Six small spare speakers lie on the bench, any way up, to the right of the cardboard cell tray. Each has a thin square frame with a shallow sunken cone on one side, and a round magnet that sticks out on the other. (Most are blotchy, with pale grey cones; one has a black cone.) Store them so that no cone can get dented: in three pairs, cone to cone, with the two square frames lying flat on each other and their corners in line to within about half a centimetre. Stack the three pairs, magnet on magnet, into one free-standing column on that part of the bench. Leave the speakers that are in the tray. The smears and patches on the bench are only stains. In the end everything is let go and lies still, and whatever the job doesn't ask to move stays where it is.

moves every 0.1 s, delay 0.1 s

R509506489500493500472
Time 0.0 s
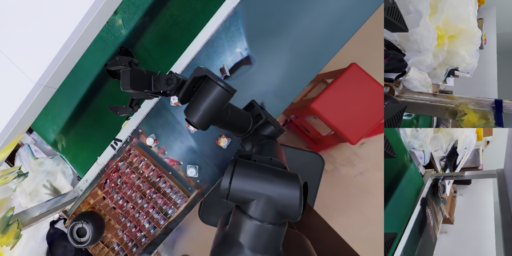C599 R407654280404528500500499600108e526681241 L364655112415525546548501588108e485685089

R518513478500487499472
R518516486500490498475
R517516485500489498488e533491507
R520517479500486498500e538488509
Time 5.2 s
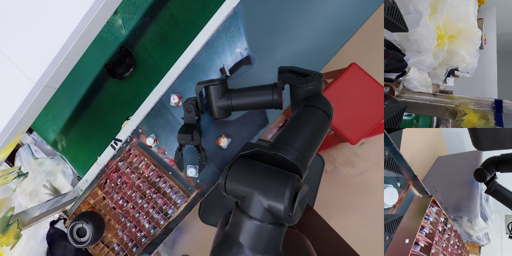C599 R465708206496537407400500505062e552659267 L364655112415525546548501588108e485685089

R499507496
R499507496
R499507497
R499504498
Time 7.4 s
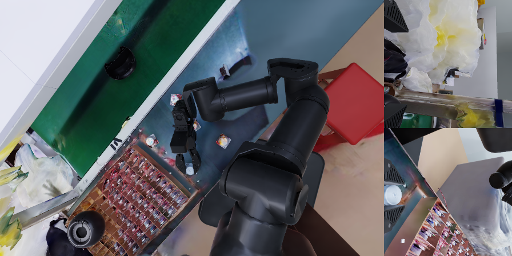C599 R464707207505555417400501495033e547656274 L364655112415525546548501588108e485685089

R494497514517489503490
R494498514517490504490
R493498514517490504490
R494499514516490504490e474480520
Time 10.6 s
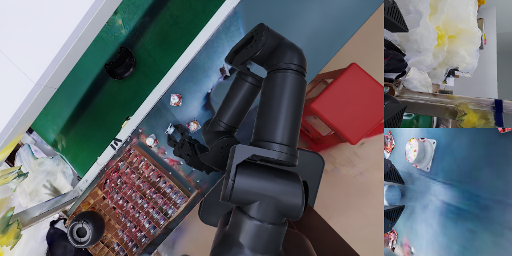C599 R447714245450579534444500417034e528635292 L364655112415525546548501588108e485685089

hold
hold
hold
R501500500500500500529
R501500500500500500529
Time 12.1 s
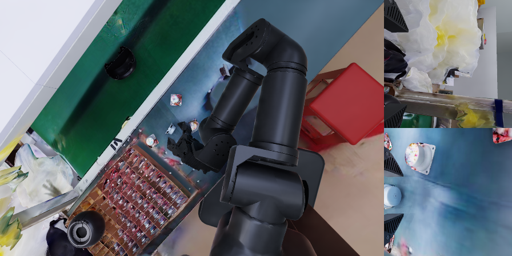C599 R449713244458586530443501418061e527631293 L364655112415525546548501588108e485685089

R493487503491500487500
R491488506492500487500
R490488506491500487500
R489490506490501487500
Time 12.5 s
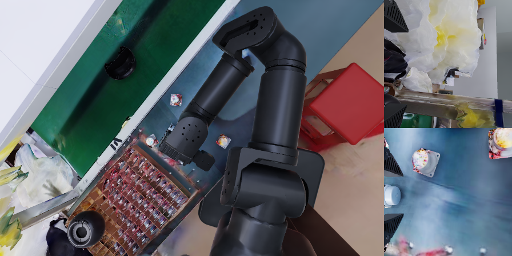C599 R449710244478596516444501417061e523626295 L364655112415525546548501588108e485685089

R488492507491501487500
R489494506491501487500
R489496505490501486500
R489498506490500486500
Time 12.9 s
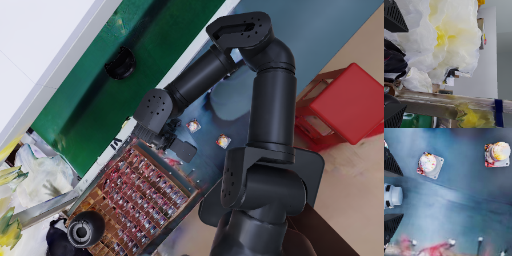C599 R448707245500600501444501417061e516631294 L364655112415525546548501588108e485685089

R489499505490501486500
R491500504490501485500
R491500504489501485500e468508491
R491500503489501485500e465497493
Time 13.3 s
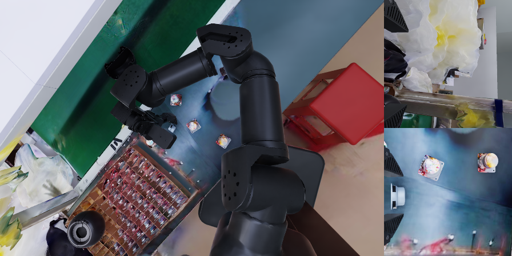C599 R445707246522596485444500417061e505638290 L364655112415525546548501588108e485685089

R491500507491500485500
R492500506491500485500
R494500506496500492500
R496501507
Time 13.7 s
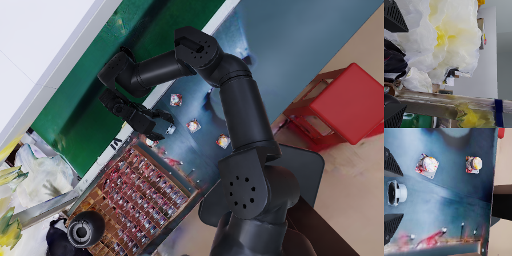C599 R443707247540587471444499417061e492635287 L364655112415525546548501588108e485685089

hold
hold
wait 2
R500506500500498500500
R501510499500497499500
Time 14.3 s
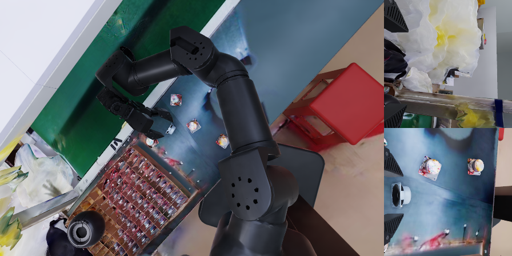C599 R442707248541587472444499417061e490634287 L364655112415525546548501588108e485685089

R502512498500497499500
R502510500500497500500e492495498
R501505500e493490500
R501503502
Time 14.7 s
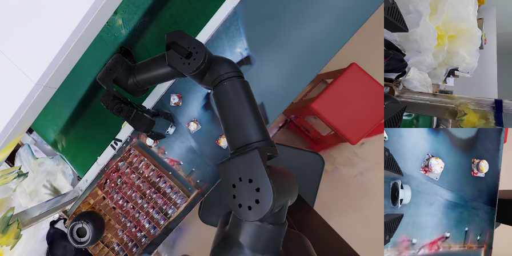C599 R443712247542587473448499415061e487635285 L364655112415525546548501588108e485685089

R501505501
R502508500
R503508499e494493500
R502505499e493489501
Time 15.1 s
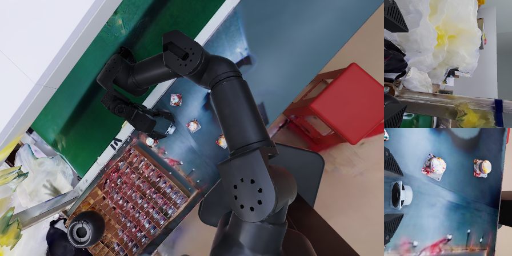C599 R443714247542587473448499415061e486633285 L364655112415525546548501588108e485685089

R501501503
hold
hold
hold
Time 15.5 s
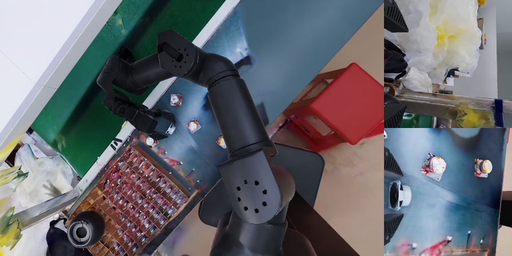C599 R443715248542587474448499415061e484631285 L364655112415525546548501588108e485685089

hold
R500499500500500500460
R500499500500500500460
R500500500500500500460
R500500500500500499460
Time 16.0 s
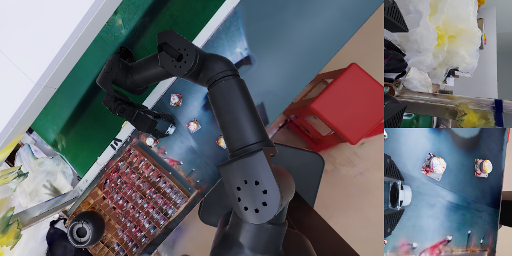C599 R443714248542587474448499415045e484631285 L364655112415525546548501588108e485685089

R500500500500500499460
R500500500500500500460
R500491500503499504490
R500482500505497508490
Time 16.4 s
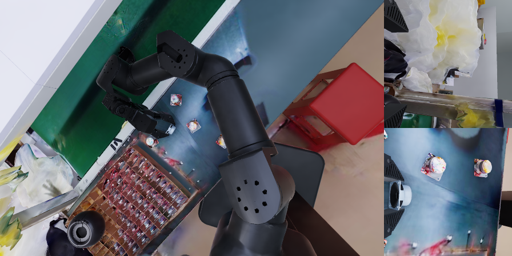C599 R443714248542587475448500415045e485630286 L364655112415525546548501588108e485685089

R503481495506495513490
R506487492508493516490
R510491489508492517490
R511493487507493517490
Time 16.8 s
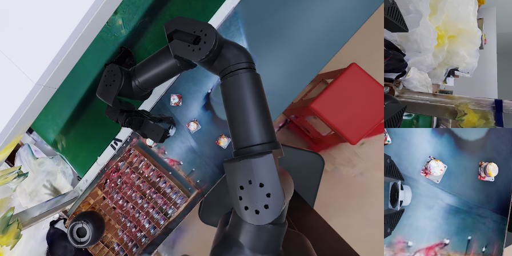C599 R445709246526596487454501411045e495624292 L364655112415525546548501588108e485685089

R512496487507493516490
R513498486506493516490
R513498485506493517490
R514498486506493517490
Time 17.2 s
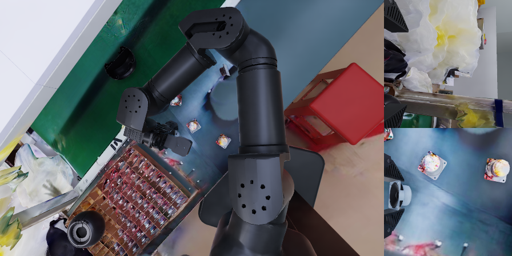C599 R448708242502600499463500407045e506620295 L364655112415525546548501588108e485685089

R515499485505493516490
R516501486504493516490
R516501486504493516490
R518502485504493516490
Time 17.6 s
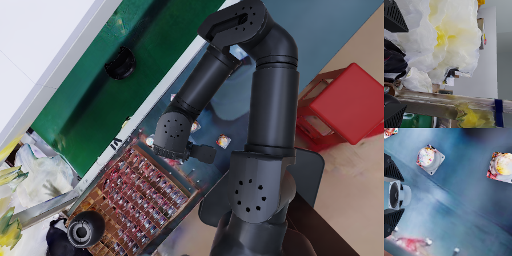C599 R451708237472596508474500404045e519618297 L364655112415525546548501588108e485685089

R518503484503493516490
R519504484503493515490
R519505485502494515490
R520506485501494514490
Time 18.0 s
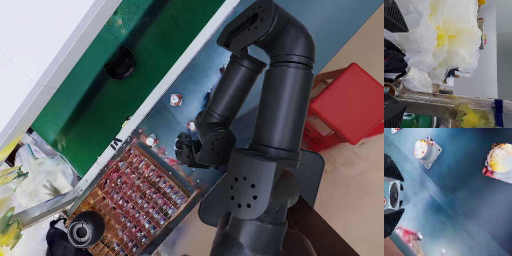C599 R454707232449586510483501402045e526617297 L364655112415525546548501588108e485685089

R518507491500497507490
R515509493500497506490
R507507495501496510490
R511512495501497507490
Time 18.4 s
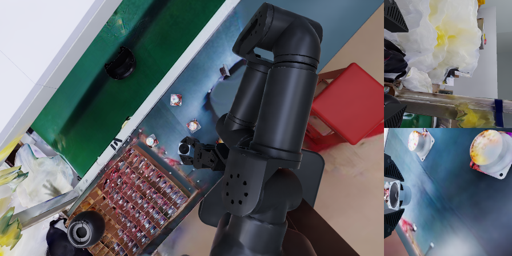C599 R457708229435575507489500401045e531618296 L364655112415525546548501588108e485685089

R509509496500498504490
R506508498
R503508500500500501490
R500508500
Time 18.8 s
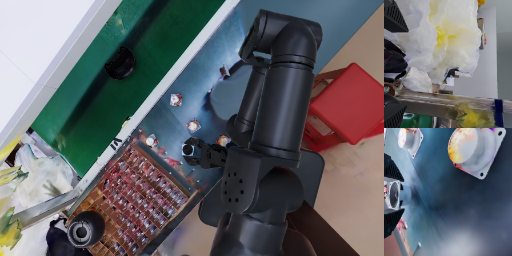C599 R459712227430571506492500400045e531620295 L364655112415525546548501588108e485685089

R501508500500500501490
R501504500
R502502500
R502502500
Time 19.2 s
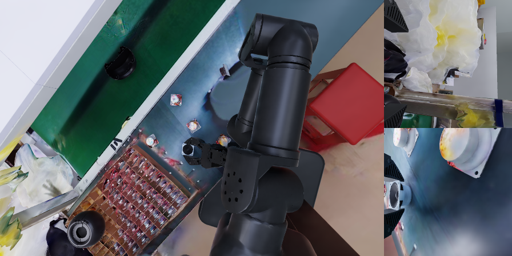C599 R459713227429570506492500400045e530622295 L364655112415525546548501588108e485685089

R502502500
R502502500
R502502500
R502502500
R502502500
R502502500500500499518
R502501500500500499518
R501501500500499500516
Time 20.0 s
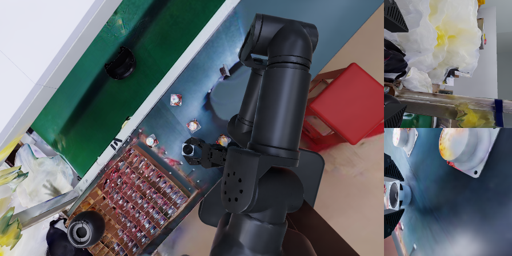C599 R460714227429570506492500400050e530622295 L364655112415525546548501588108e485685089

R499499500500500500507
hold
R499498500
R498497499
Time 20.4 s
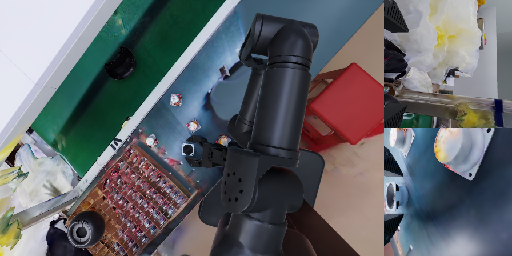C599 R460714228430571506492500400061e531621295 L364655112415525546548501588108e485685089

R498498499
R500486500499500497500
R502473500499499493500
R510472504499500488500
R520480507499500485500
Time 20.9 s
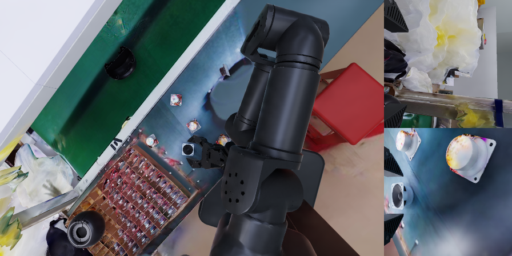C599 R465709228440580504493500400061e535614295 L364655112415525546548501588108e485685089

R524486509500499484500
R525490510500499484500
R524492510500499484500
R525494511500499483500
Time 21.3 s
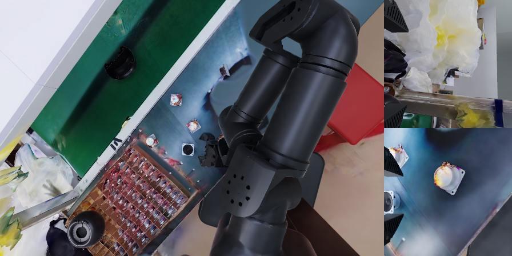C599 R477707230461592502494499400061e541605294 L364655112415525546548501588108e485685089

R510496508501500492500
R507497509501500494500
R517499506500500489500
R514498509501500490500
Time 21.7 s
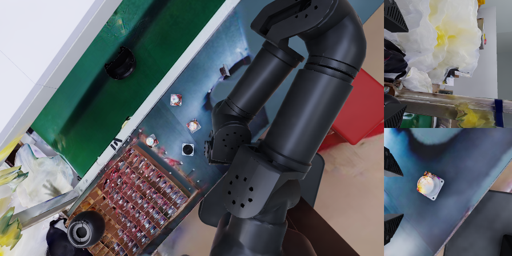C599 R486706232479598501494499400061e542602293 L364655112415525546548501588108e485685089

R505499505500499495500
R504499504500499496500
R508499503500500495500
R507499504500500495500
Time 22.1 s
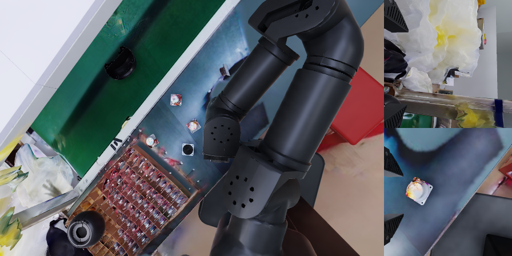C599 R491706234489599500494499400061e541602294 L364655112415525546548501588108e485685089

R506499503500500496500
R504499504501500497500
R505499503501499496500
R505500502500499496500
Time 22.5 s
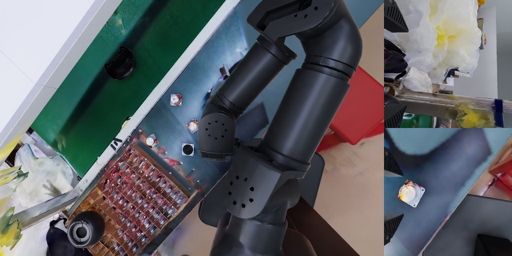C599 R494706235496600500494500400061e540603294 L364655112415525546548501588108e485685089

R504500502500500497500
R502500502
hold
hold
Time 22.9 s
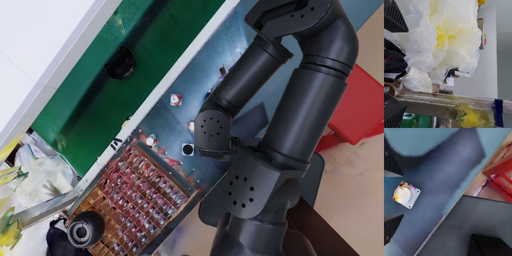C599 R496706235500600500495500400061e539604294 L364655112415525546548501588108e485685089

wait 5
R500507497
R500512496
R502513495
R502511496
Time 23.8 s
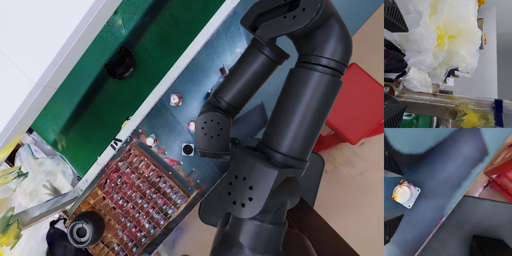C599 R495709235499600500495500400061e537605295 L364655112415525546548501588108e485685089

R502507497
R501505498
R500506499
R501508499
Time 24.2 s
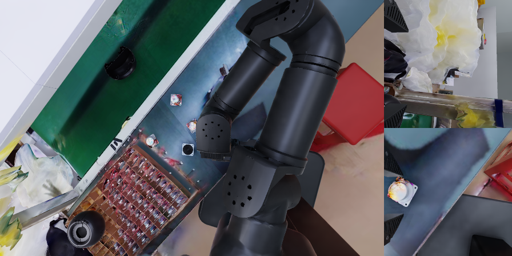C599 R495712234500600500495500400061e535608296 L364655112415525546548501588108e485685089

R501508499
R501507499
R501504499
hold
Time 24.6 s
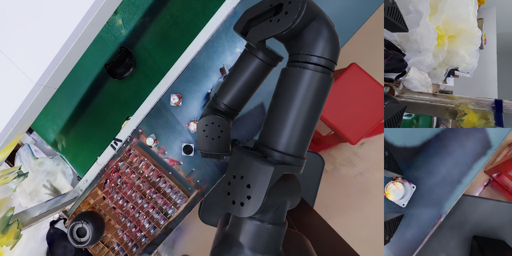C599 R495714233500600500495500400061e534609296 L364655112415525546548501588108e485685089

hold
hold
hold
R500500500500500500460
R500500500500500500460
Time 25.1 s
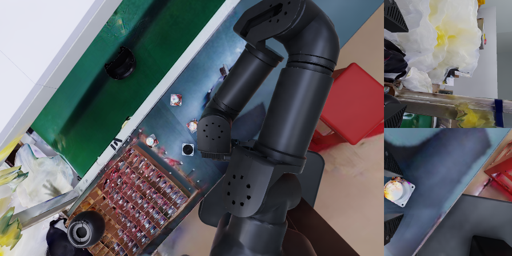C599 R496715233500600500495500400053e534609296 L364655112415525546548501588108e485685089

R500500500500500500460
R500500498499500500465
R500500499499500500466
R500500499499500500466
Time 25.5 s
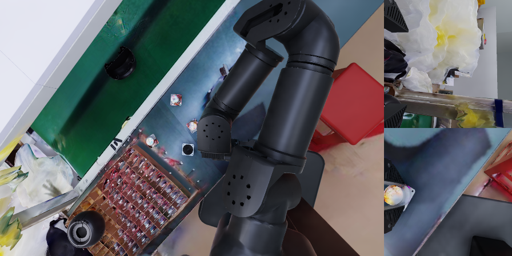C599 R496715234500600500495500400034e534609296 L364655112415525546548501588108e485685089

hold
R494487498500497500490
R489474497500493500490
R473477496500488502490
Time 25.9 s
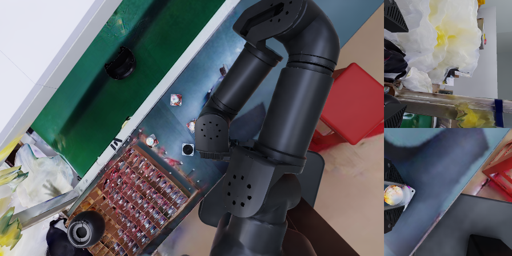C599 R495711233502600500498500400034e533610296 L364655112415525546548501588108e485685089

R463486495500486502490
R458490494500487502490
R473494497500493502490
R474495496500492502490
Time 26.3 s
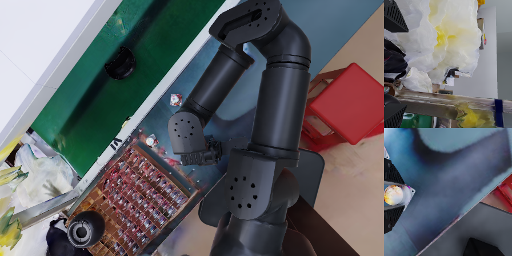C599 R484706231501600499515499401034e521617297 L364655112415525546548501588108e485685089

R469495495501488500490
R463495493500488501490
R474496496500493501490
R479496498501494501490
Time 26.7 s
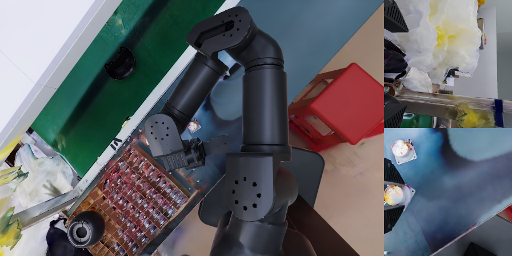C599 R473704228501600500529499404034e508623295 L364655112415525546548501588108e485685089

R480497497500493501490
R481497496500494501490
R484497498500495500490
R487498499500496500490
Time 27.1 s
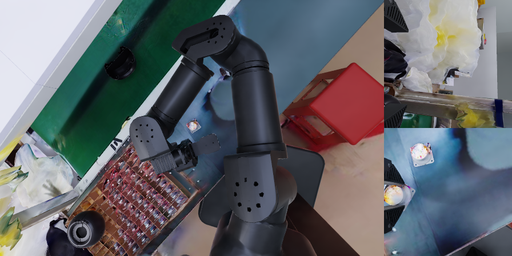C599 R466703227501600500537500407034e501625293 L364655112415525546548501588108e485685089

R489498500501497501490
R492498499501497501490
R492499499
R491499500500498500490
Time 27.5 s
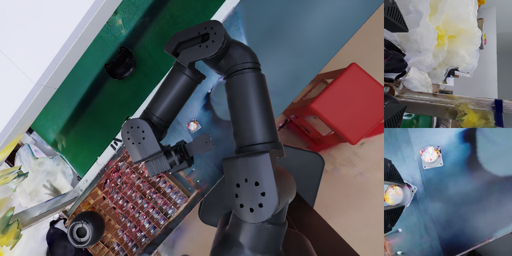C599 R462703226500600500541500409034e496626292 L364655112415525546548501588108e485685089

R492498500500497500490
R494498500e493493499
R497499500e496493500
R498499502
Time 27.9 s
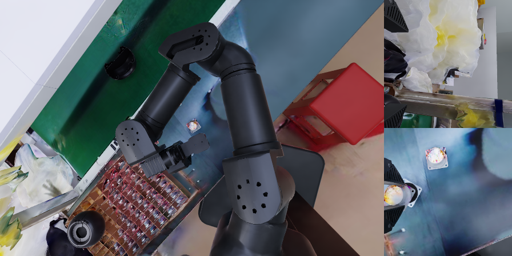C599 R460702226501600500544500410034e493626291 L364655112415525546548501588108e485685089

hold
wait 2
R501504502
R503508503
R504506502
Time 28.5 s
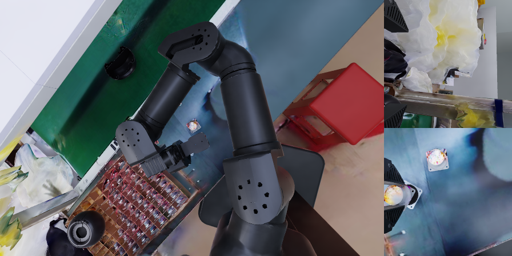C599 R460703227500600500543500410034e493625291 L364655112415525546548501588108e485685089

R502505501
R501507501
R501508501500499500490
R501505500
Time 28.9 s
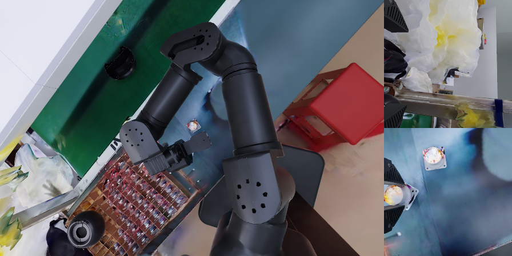C599 R461706227500600500544500410034e494626291 L364655112415525546548501588108e485685089

R500505500
R500507500
R500506500
R501503500
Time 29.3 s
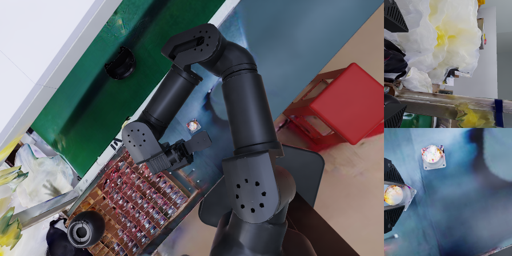C599 R461708227500600500544500410034e494627291 L364655112415525546548501588108e485685089

hold
hold
hold
R500500500500500500528
R500500500500500500528
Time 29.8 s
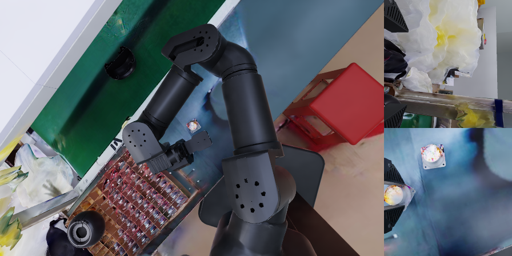C599 R461709227500600500544500410035e494627291 L364655112415525546548501588108e485685089

R500500500500500500526
R500500500500500500511
hold
hold
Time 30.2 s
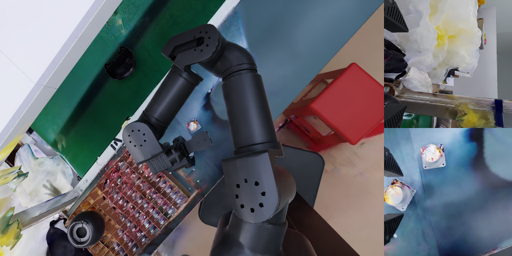C599 R461709227500600500544500410061e495627291 L364655112415525546548501588108e485685089

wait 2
R502486505500500501500
R504472509499501502500
R507477520499501504500
R511489530499501505500
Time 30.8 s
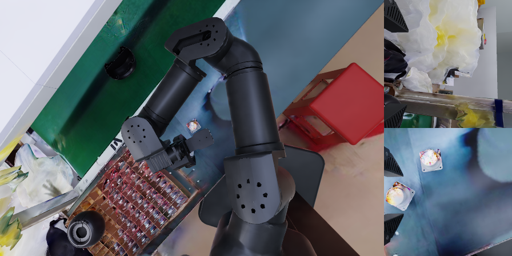C599 R463703230498600499544500410061e499624293 L364655112415525546548501588108e485685089

R516494534498502504500
R511496523499502502500
R511498523500502502500
R514500527499501503500
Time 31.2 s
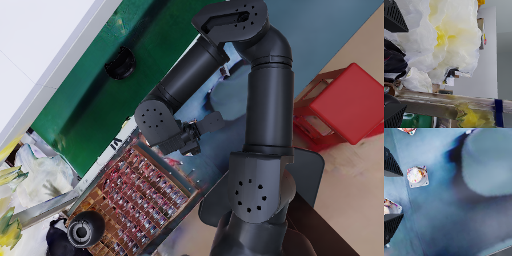C599 R468700240494600497542500409061e515616297 L364655112415525546548501588108e485685089

R517499535499502504500
R512498523500502503500
R512498523500501503500
R513499527498501503500
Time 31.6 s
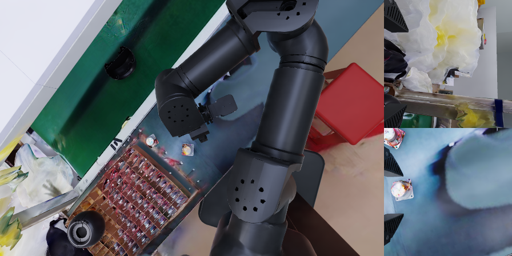C599 R474701251489599495541500409061e530608296 L364655112415525546548501588108e485685089

R517499535499502504500
R512499522500502503500
R513499521500502502500e530479486
R513500526498501503500e535474481
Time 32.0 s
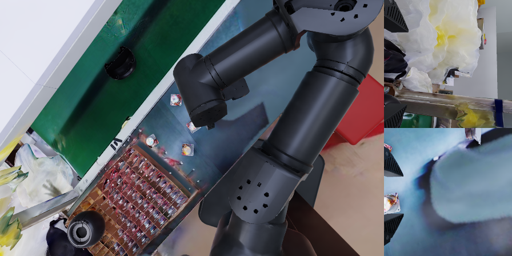C599 R478700262483598493539500408061e548599290 L364655112415525546548501588108e485685089

R520500534499502503500
R516501520
R516501520499502501500
R515501525498502503500
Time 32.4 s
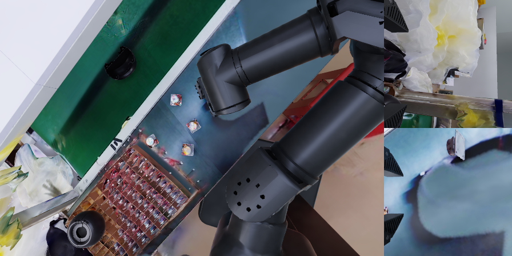C599 R484700272480598492538500407061e559592284 L364655112415525546548501588108e485685089

R520501534499503503500
R515502522499502502500e511483486
R515502523499503502500e506484488
R517502528499502502500
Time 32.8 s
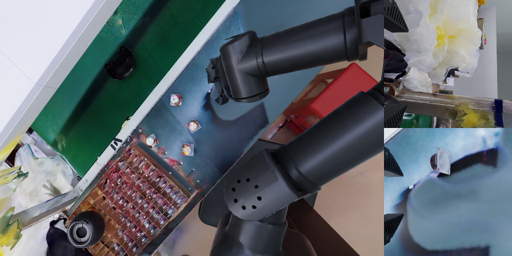C599 R489700283474596490537500407061e566585276 L364655112415525546548501588108e485685089

R520502534499503502500
R514501522499502502500
R512501519499502502500
R510501517
